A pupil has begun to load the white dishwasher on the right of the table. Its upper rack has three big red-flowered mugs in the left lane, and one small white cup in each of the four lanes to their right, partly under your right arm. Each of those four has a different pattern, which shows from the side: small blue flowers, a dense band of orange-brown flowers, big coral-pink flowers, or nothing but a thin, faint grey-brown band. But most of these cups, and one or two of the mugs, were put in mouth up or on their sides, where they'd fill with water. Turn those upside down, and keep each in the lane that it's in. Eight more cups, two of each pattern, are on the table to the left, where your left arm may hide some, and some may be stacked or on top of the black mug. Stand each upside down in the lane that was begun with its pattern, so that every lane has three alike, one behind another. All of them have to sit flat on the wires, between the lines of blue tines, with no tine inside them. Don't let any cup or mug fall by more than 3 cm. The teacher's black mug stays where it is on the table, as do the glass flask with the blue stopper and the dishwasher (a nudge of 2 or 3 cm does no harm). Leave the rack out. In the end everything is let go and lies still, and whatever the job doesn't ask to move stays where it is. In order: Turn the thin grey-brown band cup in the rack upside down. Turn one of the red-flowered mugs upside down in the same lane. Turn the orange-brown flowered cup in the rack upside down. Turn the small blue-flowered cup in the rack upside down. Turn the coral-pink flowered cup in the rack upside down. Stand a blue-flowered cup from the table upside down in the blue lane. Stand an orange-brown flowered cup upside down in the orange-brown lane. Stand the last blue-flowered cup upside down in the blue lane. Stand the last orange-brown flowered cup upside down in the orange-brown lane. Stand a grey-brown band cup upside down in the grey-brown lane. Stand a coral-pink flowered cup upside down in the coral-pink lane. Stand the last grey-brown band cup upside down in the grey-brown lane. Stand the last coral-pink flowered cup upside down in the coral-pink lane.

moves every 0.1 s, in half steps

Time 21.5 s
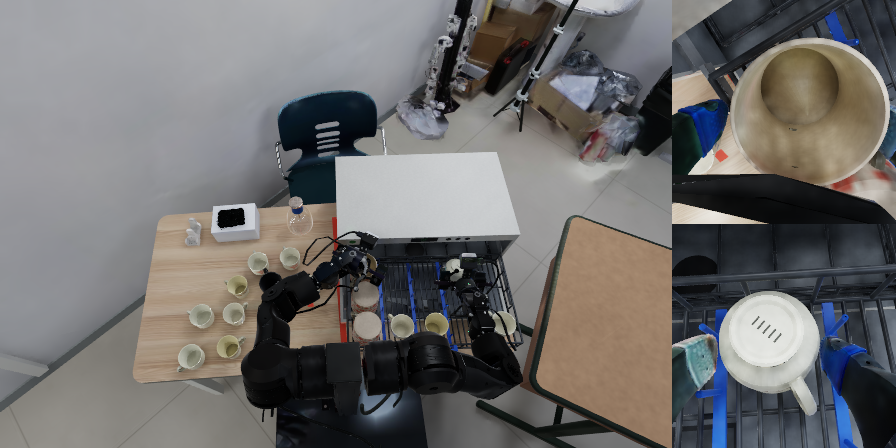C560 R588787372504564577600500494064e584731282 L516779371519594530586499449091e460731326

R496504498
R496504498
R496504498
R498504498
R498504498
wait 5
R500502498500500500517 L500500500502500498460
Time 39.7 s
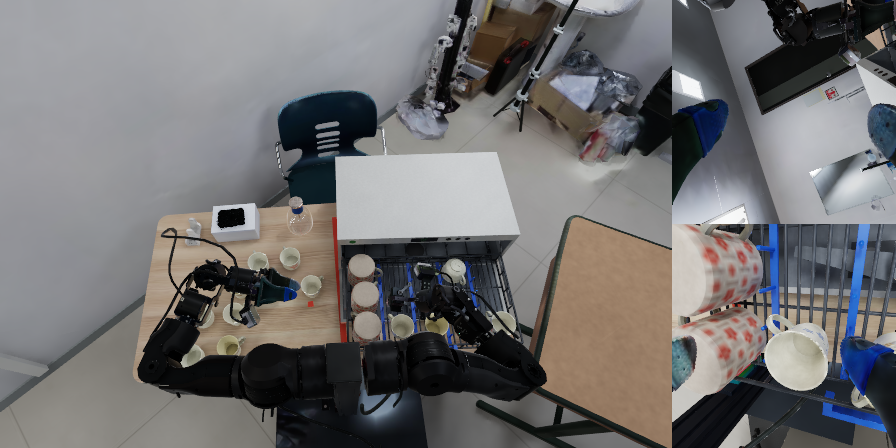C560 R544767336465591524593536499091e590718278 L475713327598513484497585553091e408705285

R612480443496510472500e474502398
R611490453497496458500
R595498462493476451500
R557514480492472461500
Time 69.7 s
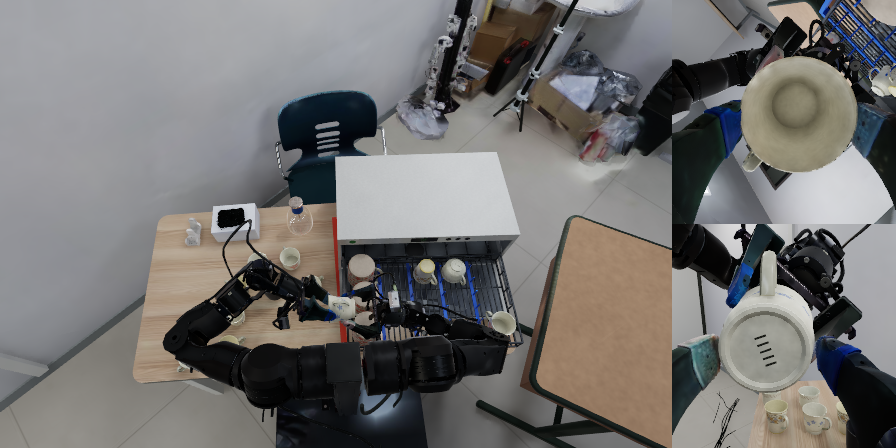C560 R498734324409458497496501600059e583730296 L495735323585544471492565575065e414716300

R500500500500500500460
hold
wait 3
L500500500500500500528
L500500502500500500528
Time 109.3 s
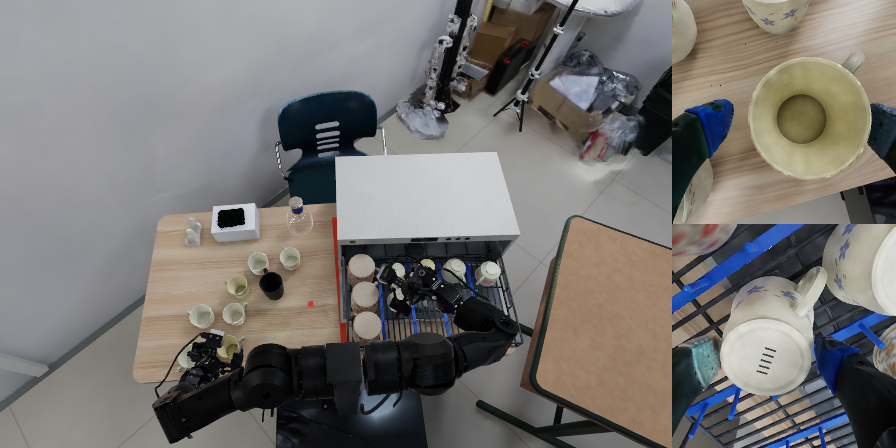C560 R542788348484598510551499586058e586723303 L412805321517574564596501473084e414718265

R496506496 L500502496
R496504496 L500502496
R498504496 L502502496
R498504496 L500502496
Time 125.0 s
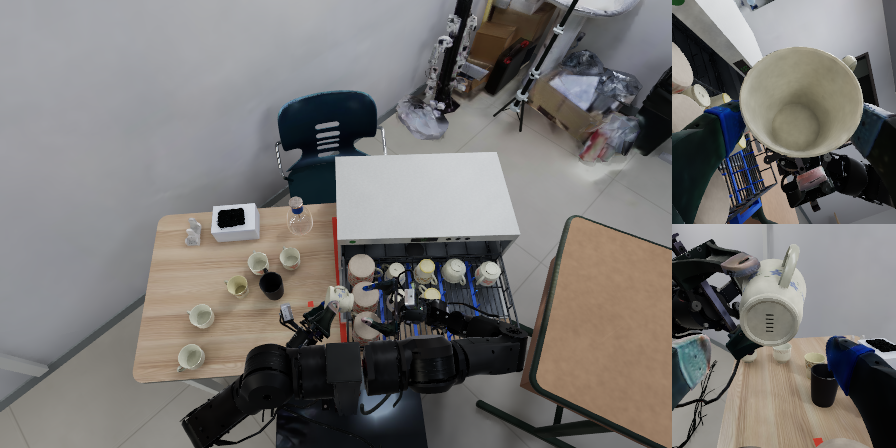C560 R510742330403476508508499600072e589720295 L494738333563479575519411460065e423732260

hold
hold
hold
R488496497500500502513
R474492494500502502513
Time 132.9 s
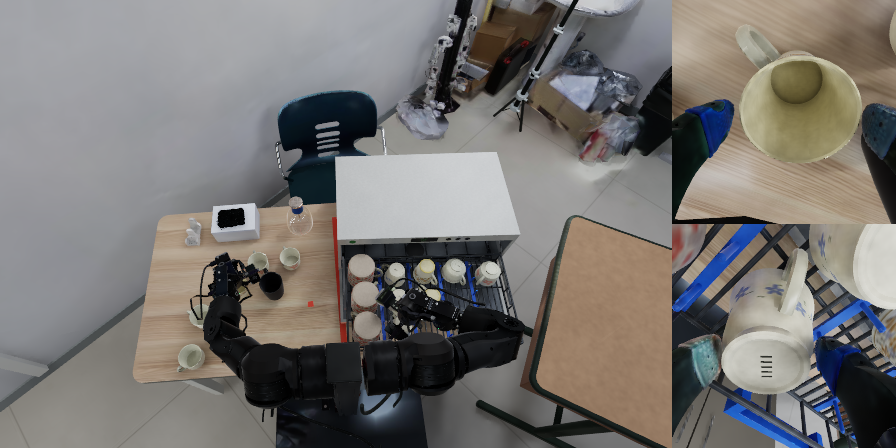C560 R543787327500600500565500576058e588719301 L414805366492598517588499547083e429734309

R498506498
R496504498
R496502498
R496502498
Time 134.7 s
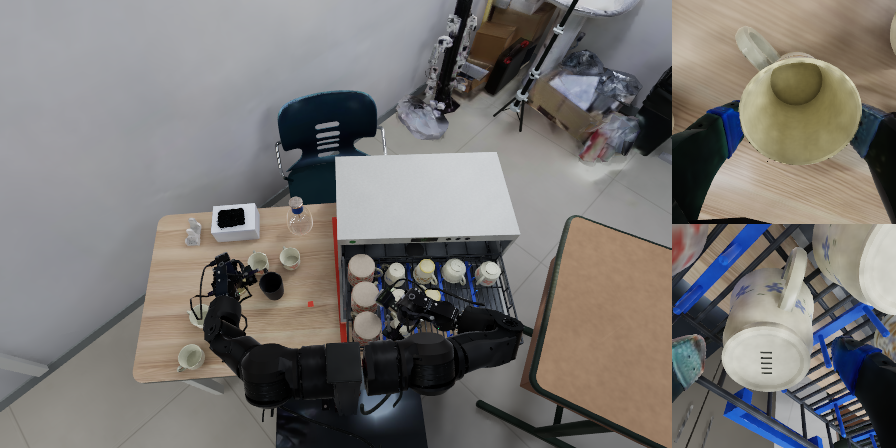C560 R542788327499600500565500576079e588719301 L414805367492598517588499547062e429733308

R498476504502500500500 L500464506502504502490
R498462504504500500500 L483438509511506509490
R500452506 L464422504519506515490
R501444508504498504500 L464422494529520524490
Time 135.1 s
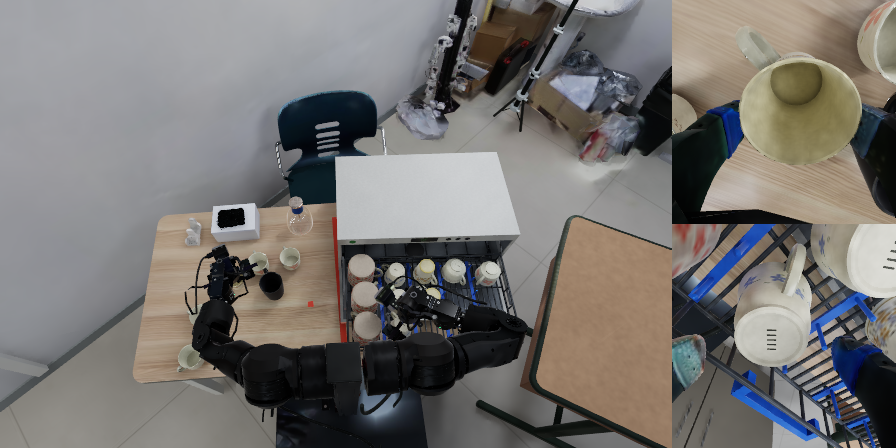C560 R542781327498600501564500577079e589717300 L412792370487595529591500541062e423730302

R503442510504498506500 L471432482534532530490
R501450512507492518500 L498444476538544530490
R493458512508486531500 L510452473538548528490
R486466507511484541500 L532458472537554524490
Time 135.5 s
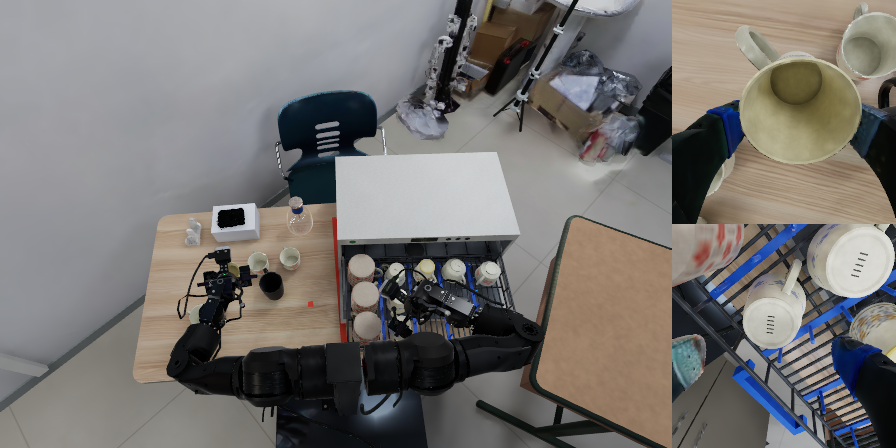C560 R540772329481598505557506582079e592708295 L414779369484578560599509513062e414724287

R474472504513482547500 L542460471535556520490
R474478496513482547500 L558464470533560516490
R476480496513484545500 L564466468531560514490
R484482493513486541500 L576468465531562510490
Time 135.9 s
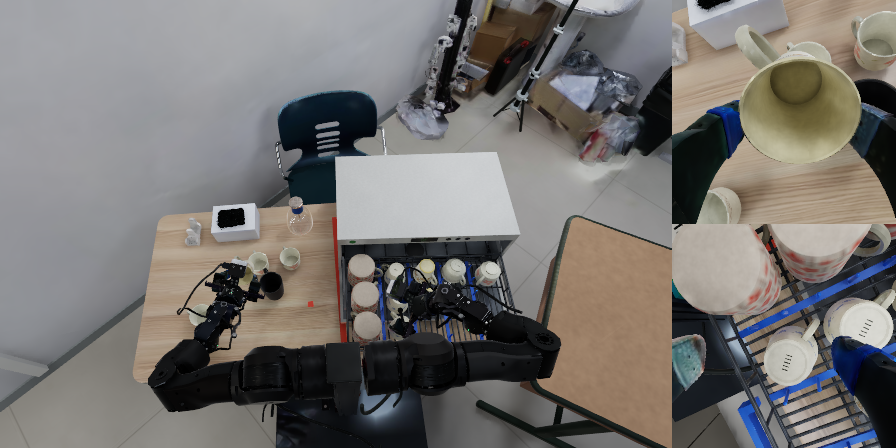C560 R533766329447584511540514591079e594698288 L428770365509558581595520476062e410714278

R484480493514486539500 L582470463530564508490
R487480487516490535500 L591472458528564504490
R485478485518496535500 L595470456528564500490
R489480479518498533500 L603466452528566496490
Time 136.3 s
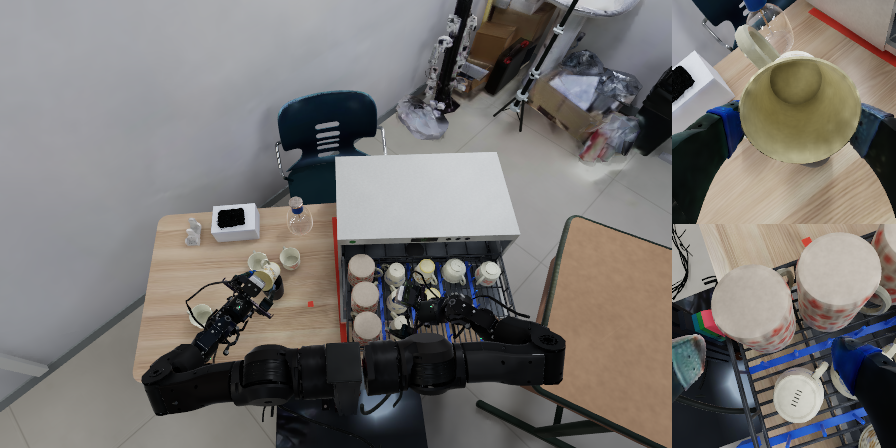C560 R528761327425564516529511595079e594694286 L447763357546540579575531441062e409709277

R493480484520500531500 L605464453530566494490
R494474494519492545500 L609462449531566490490
R492468503520482559500 L612460445531566486490
R491470487515480547500 L614458441529568482490
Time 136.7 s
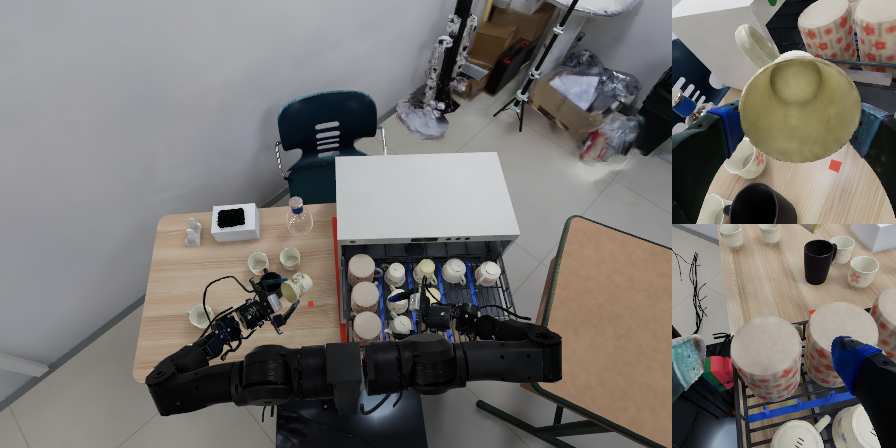C560 R526754325406532515518505598079e594696287 L469757344582523553541541419062e410714277

R486468463510480533500 L614456439527568478490
R480462463510486533500 L614454437528566474490
R476464472512492539500 L616452435528566472490
R475474484510496533500 L608454435526562470490
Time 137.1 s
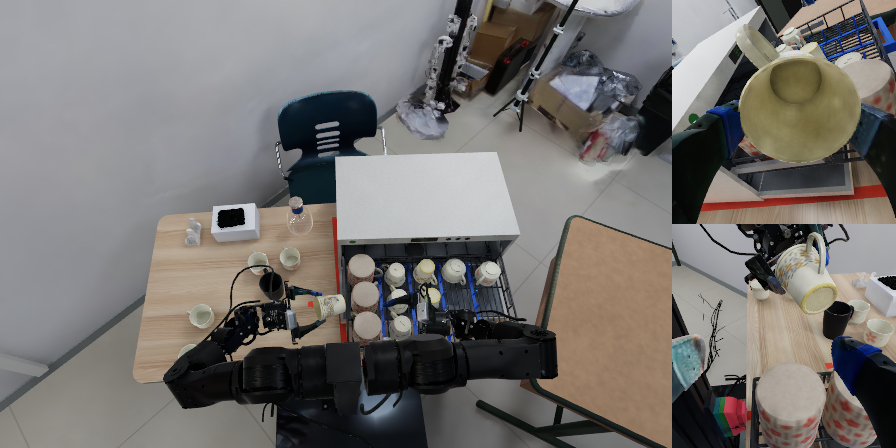C560 R522746319400506508508500600079e594699289 L491750329599504511507551414062e414725282

R475480490506498524500 L600454438524556467490
R484488499505500512500 L575462449520544473490
R494498500 L555468455517534477490
L528480476511518487490
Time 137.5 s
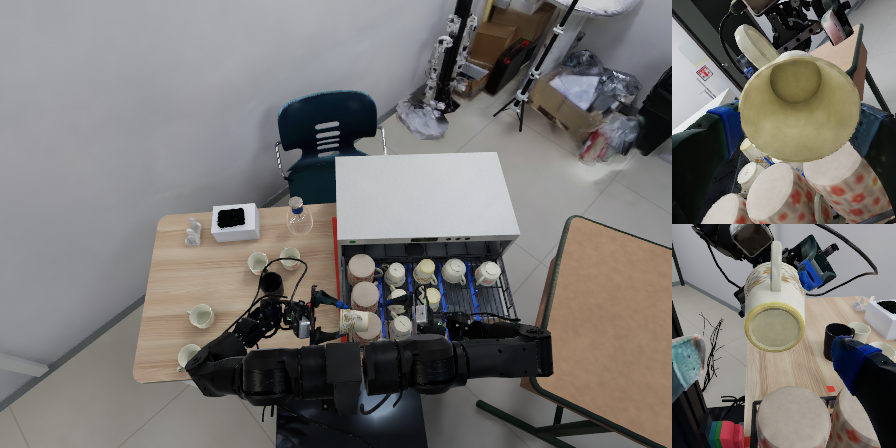C560 R519744318400498507507498600079e594702290 L503745319598489482492561421062e421734288

L510488493504506494490
L502494500
L500496500
hold
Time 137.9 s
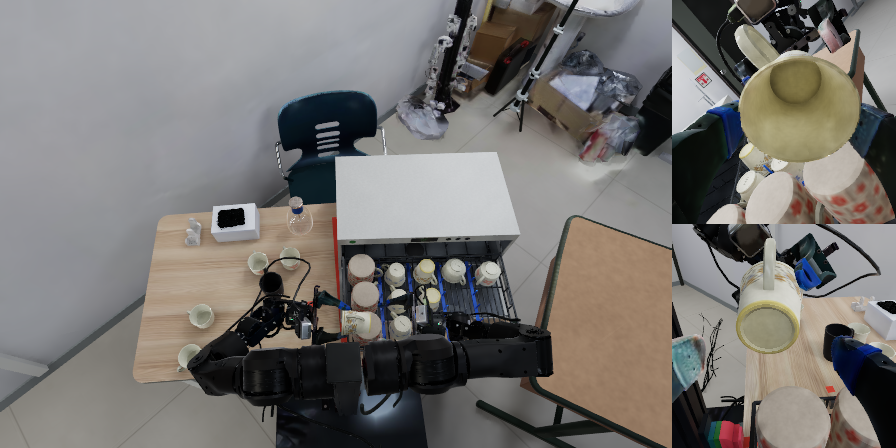C560 R519744318400498507507498600079e594703290 L504745318597489481492562422062e421735289

hold
R494500500494500498500
R488502497488498497500
R468496498490498501500
R450492501494498504500
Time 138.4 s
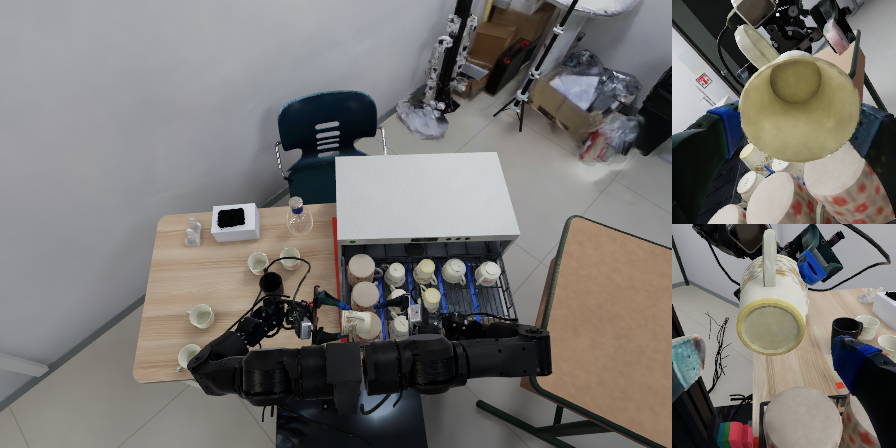C560 R515745318400500506506504600079e594704291 L504745318597488480492562422062e421735289

R448490501
R456494505
R469500508502502498500
R477500509e497520492
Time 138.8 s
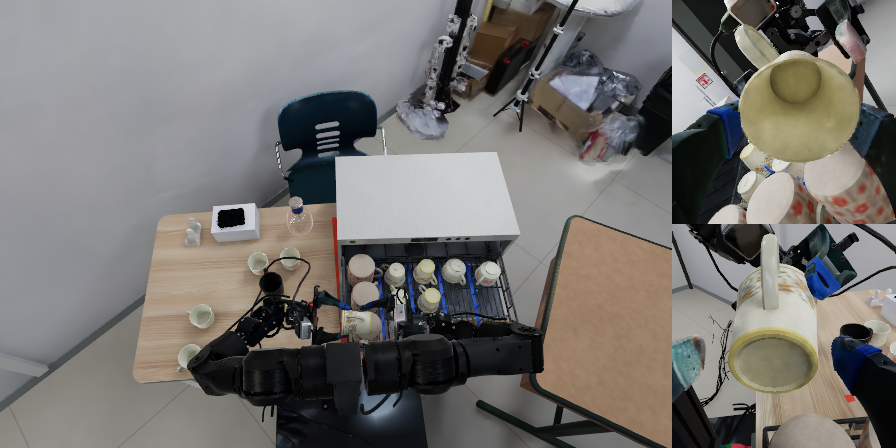C560 R507745318400500506506504600079e593709293 L504745318597488481492562422062e421735289

R490498507e499514490
R496500500
hold
hold
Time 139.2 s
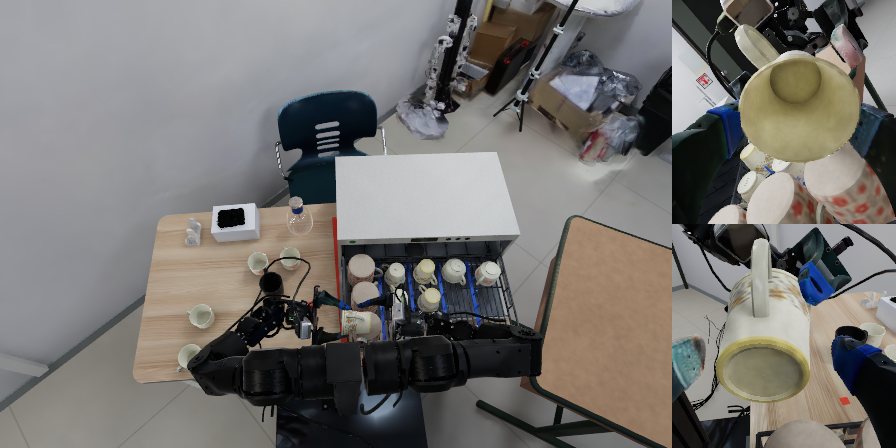C560 R506745319400499507507504600079e593710292 L504745318597488481492562422062e421735289

hold
R500498500500500498460
R500498500500500498460
R500498500500500500460
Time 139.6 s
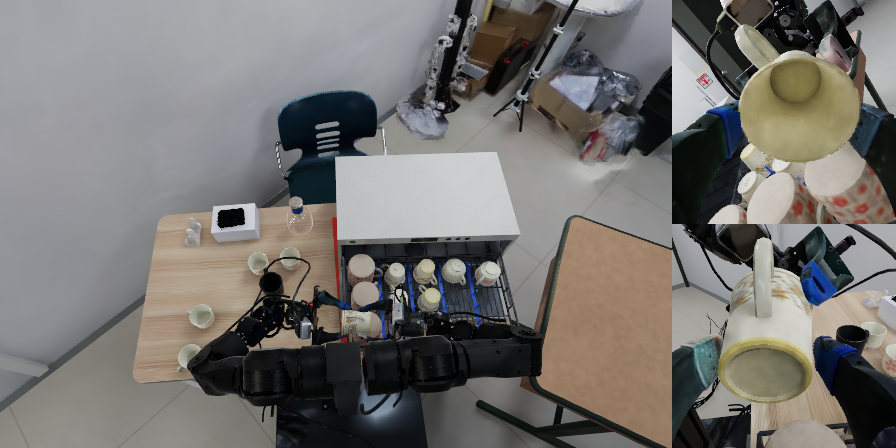C560 R506745319400500506506504600056e593710292 L504744318597488481492562422062e421735289

R500500500500500500460
R500500500500500500460
R500500500500500500460
hold
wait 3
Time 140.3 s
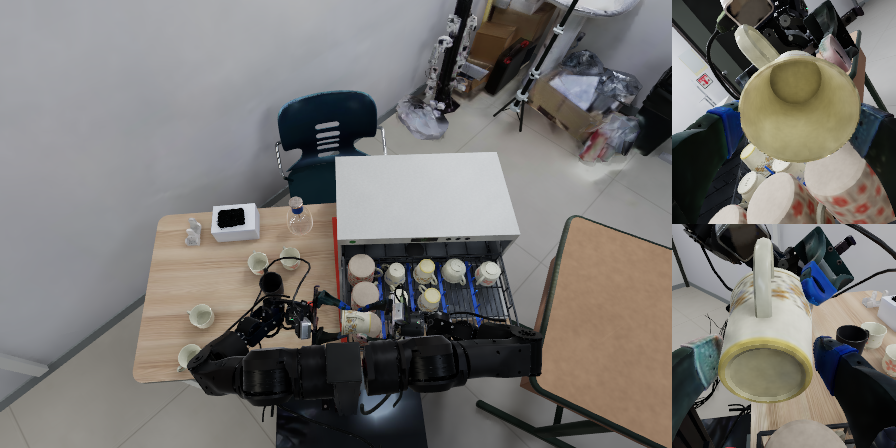C560 R506745319400500506506504600056e593710292 L504744318597488481492562422062e421735289

L500500500500500500530
L500500500500500500530
R517506513503504488490 L482506507500500502525
R534514526507506478490 L463514512500498506507
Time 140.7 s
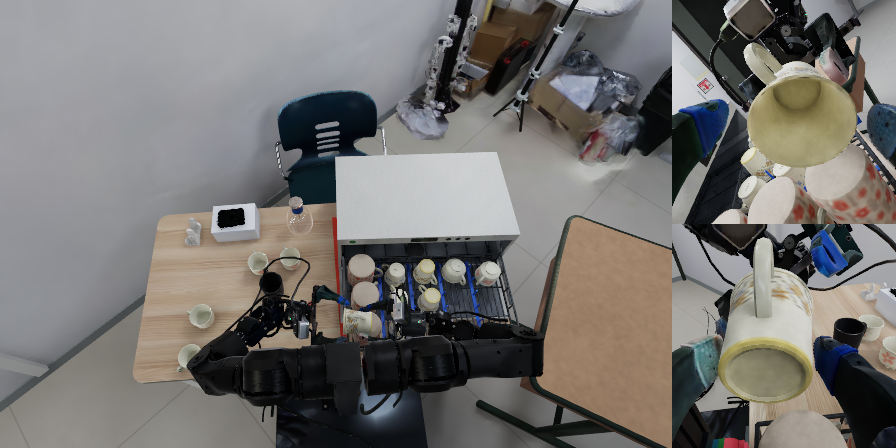C560 R508747320400506508508503600056e593708291 L502744318597486479492562422090e420734289

R552514541508512466490 L437522520501494512500
R557514550509516460490 L418524523503494516500
R565512554503520456490 L390528521512492539500
R565514554497524454490 L373532518520490559500
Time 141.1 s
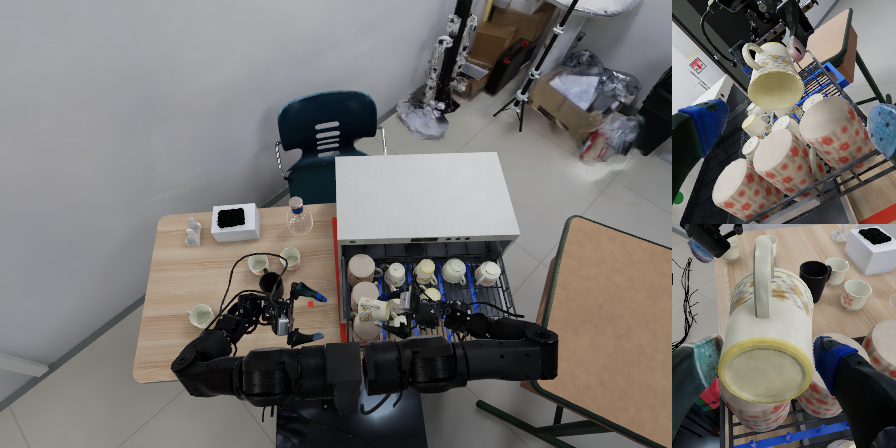C560 R521752330409535520521498598056e594697288 L486748322599503483485563424091e415725287

R569516550495528454490 L361538517522490570500
R570516540491530455490 L361544515522488571500
R576516535487530455490 L363548513522488571500
R580516535483528457490 L361550511520488571500
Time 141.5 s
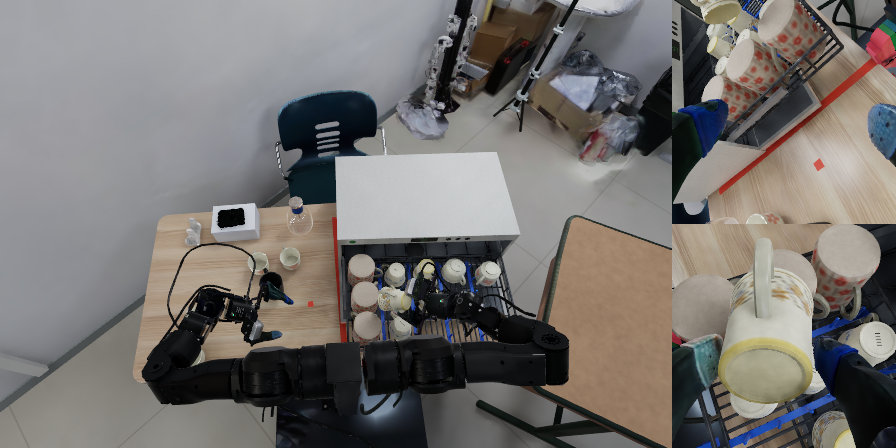C560 R537757337431565532540497592056e593687285 L461756324588548492460562432091e409707281

R577516521479526459490 L363554511520488569500
R576516505474526460490e492466501 L363554509518488569500
R575516491472526462490e490464503 L367556506518490569500
R570520478470526462490 L368560504518490569500
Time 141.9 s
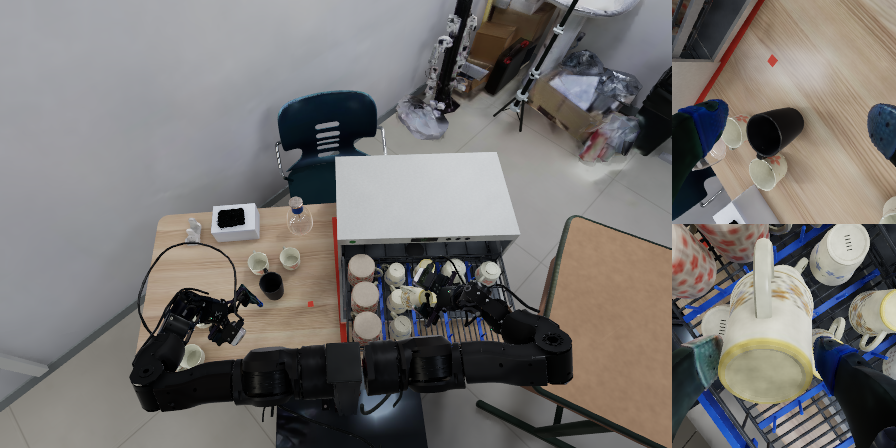C560 R553761338459587528557500582056e592682284 L436766327556582509439548437091e408697277

R560522466468526462490 L372564502516490569500
R555518461468524464490 L373566504518490569500
R539520452468522468490 L379570508520490567500
R529522452470522470490 L385574511518490567500
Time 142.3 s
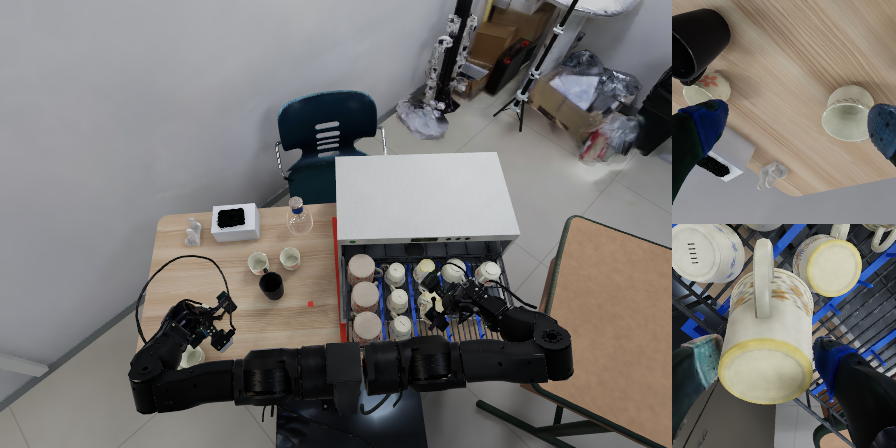C560 R564765330488599512571501570056e591681285 L410779331510596526426524438091e408696277

R515524457475516480490 L405576512516492561500
R508524464483512487490 L423578515515492553500
R509514481491508489490 L443564516513494543500
R506504492497502492490 L455548521512498537500
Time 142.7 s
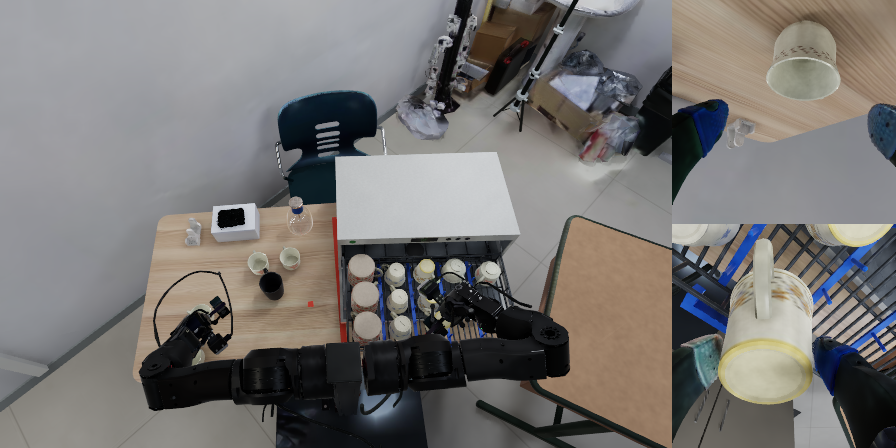C560 R566769324498600501577501564056e592684287 L394791335473589537424504435091e408706279

R504500502 L477526513507500520500
L496512504
hold
hold
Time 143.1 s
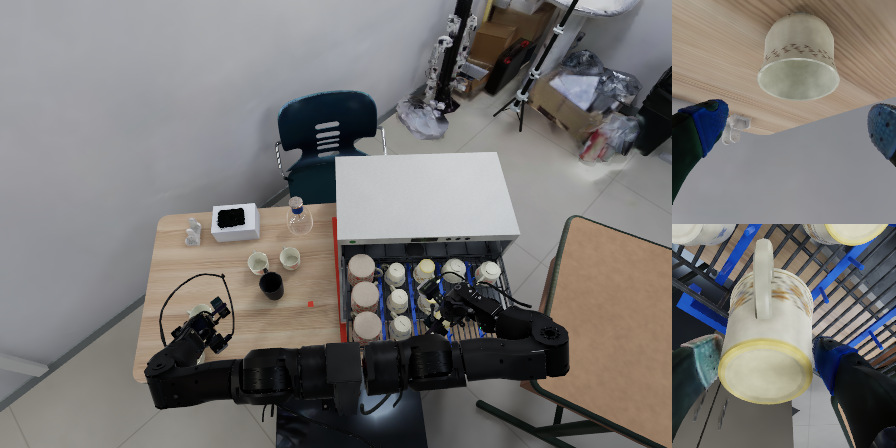C560 R566769324499600501577500564056e592684287 L393794337469587538424501435091e409710280

hold
hold
hold
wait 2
R498512496500508502490 L492520507500498500500
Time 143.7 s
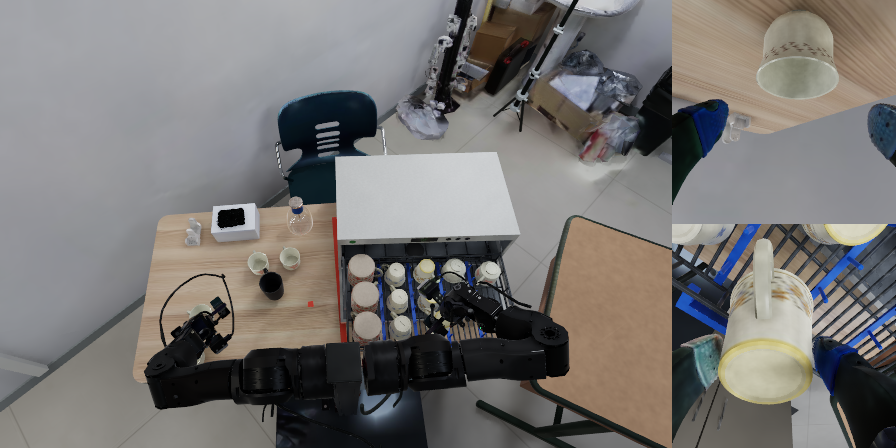C560 R566769324499600502577500563056e593685288 L392794336467586538424500435091e409711280

R497524492498514502490 L483540515500496500500
R497538492496512502490 L485550521
R500544496498508502490 L490552525500498498500
R502548496 L492546526
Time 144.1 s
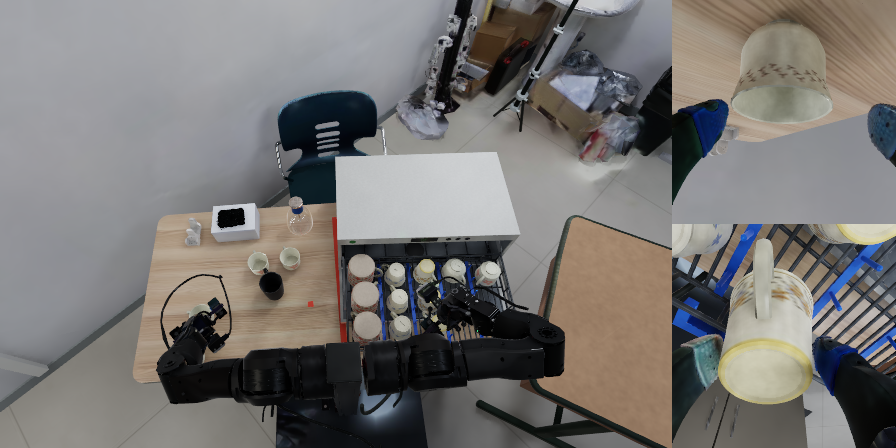C560 R566776323498600501581501559056e594691289 L387803339465586536426498433091e411719283

R502548498 L496540526500500498500
R502544500 L501528520502502498500
R504542500500502498490 L503520516502504498500
R506534500 L505510510
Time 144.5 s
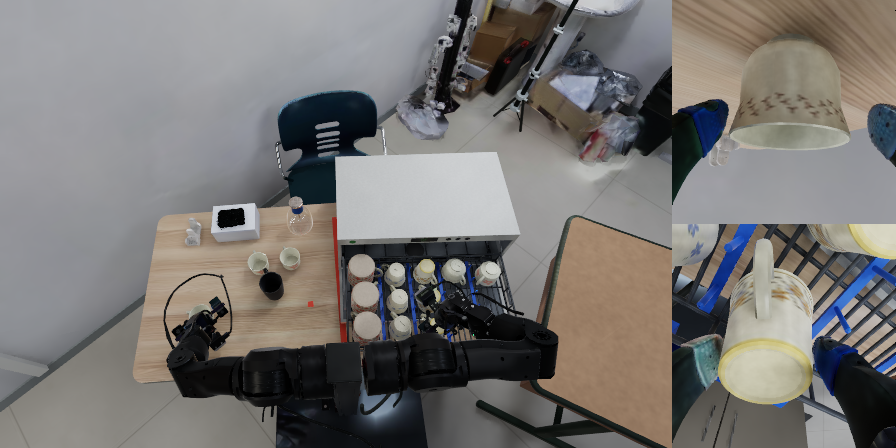C560 R566785323498600502581501558056e594699289 L386808342466586537425499434091e414724287

R504526498500500498490 L504502506e499494514
R506516500 L504500506e497490514
R504512500 L499496508
R504506500 L493490512
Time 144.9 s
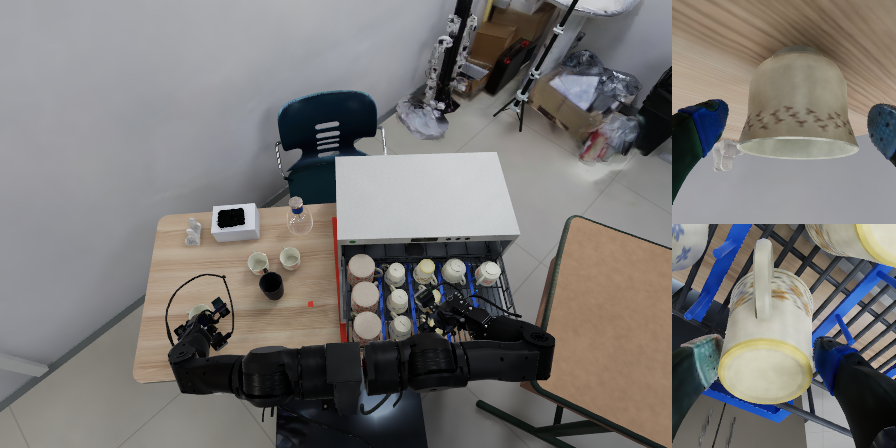C560 R566788324499600502581500558056e594703289 L387809342467587537424499435091e414724288

R502502498 L496494506
R502502498
hold
hold
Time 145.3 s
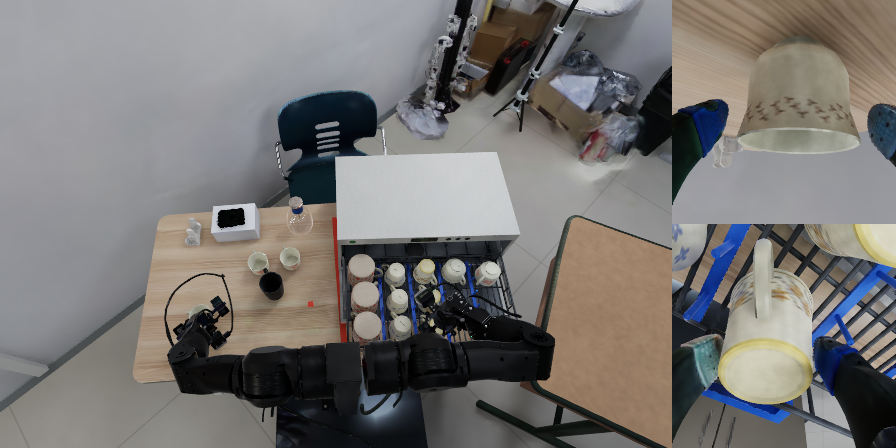C560 R566788324499600502581499558056e594703289 L387809342467587537424499435091e414724289

hold
hold
hold
hold
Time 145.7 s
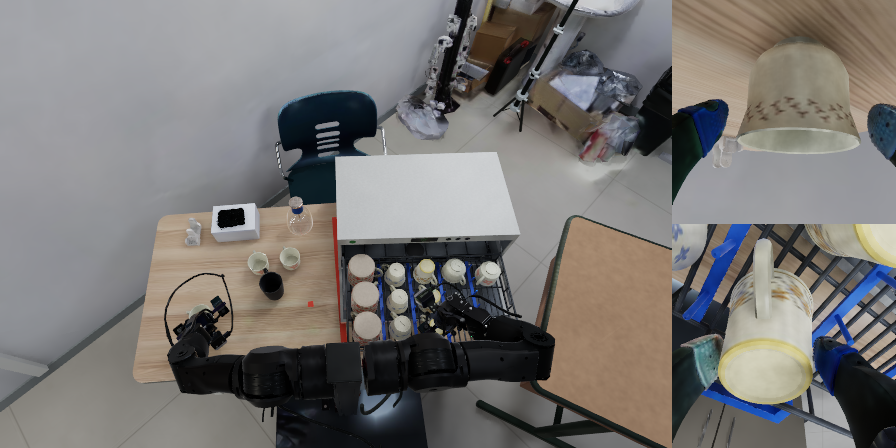C560 R566788324499600502581500558056e594703289 L387809342467587537424499435091e414724289

R502502498500500500518 L500500500500500500460
R502502498500500500518 L500500500500500500460
R500500498500500500516 L500500500500500500460
R498498502 L500500498500500500460
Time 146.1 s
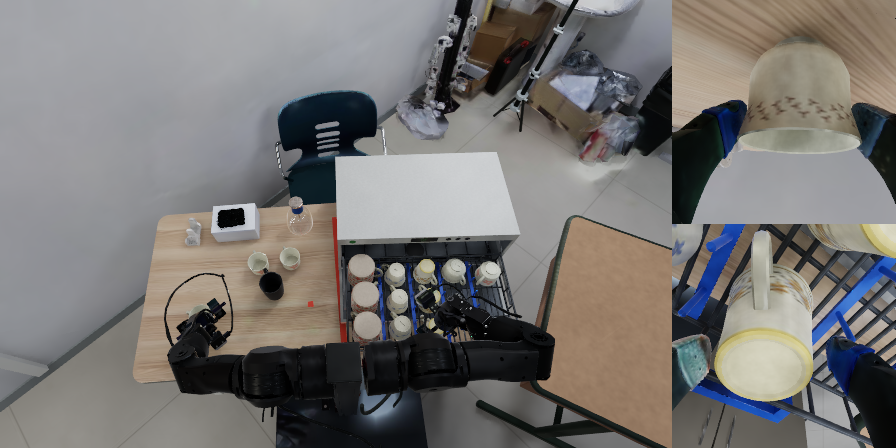C560 R567788323499600501581500558073e594703289 L387809342467587537424499435067e414723289

L500500498500500500460
L500500500500500500460
L500500500
R500484502502498498500 L502482502
R502472502 L502462504
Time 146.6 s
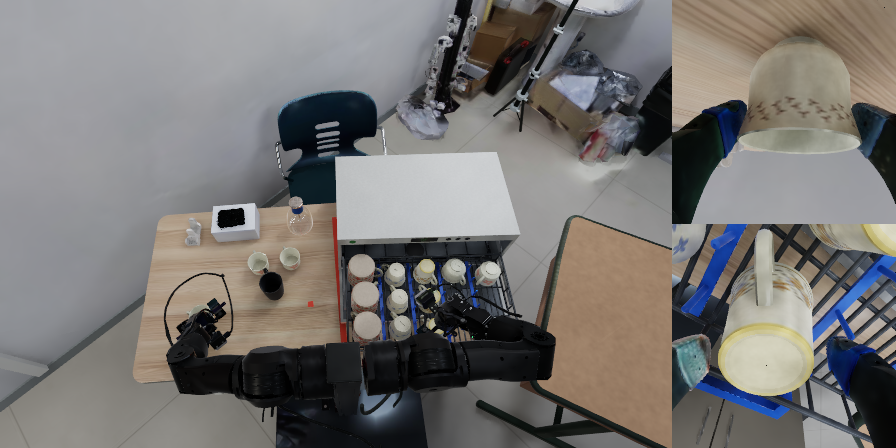C560 R567787323500600502581499559073e594701289 L388807342468587537424499435067e413721288

R502458504 L508434504504498492490
R502450504502498498500 L509412509509496485490
R502444506504494502500 L544406505506492464490
R500442502503492508500 L576410501499490448490
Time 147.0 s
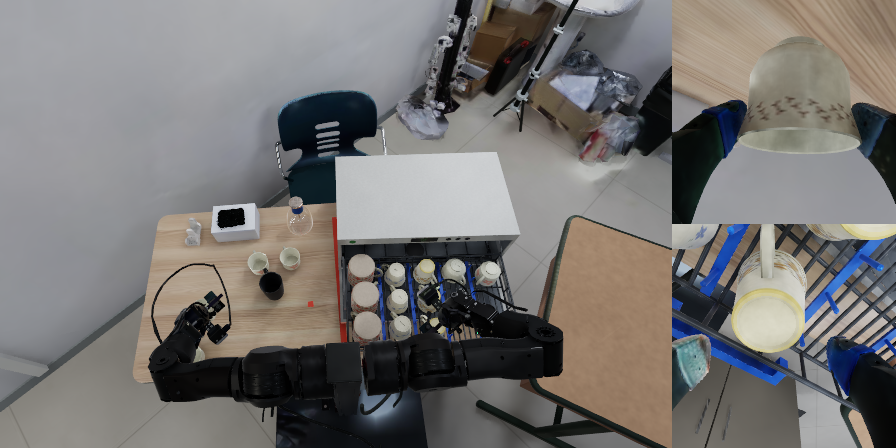C560 R567777323499600502579499561073e593690289 L396793342484591537429515432067e409711283

R476446502511486523500 L612424501494494435490
R448454501516478537500 L624434502492494431490
R418462499519476549500 L634446496488498429490
R406466502521478553500 L640452497487500427490
